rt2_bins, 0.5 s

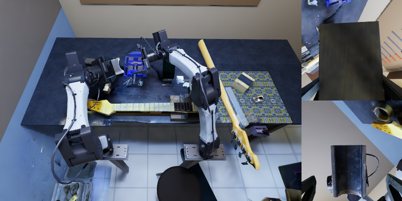R 377 129 261, -21 95 -23, -69 -31 -65, 98. L 328 201 284, 65 -64 -40, 70 30 65, 69. Camera -178 38 873, 49 -1 -87, 0 -100 1

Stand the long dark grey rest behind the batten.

0 128 128 128 128 128 128 0 128 127 128 127 128 128 125
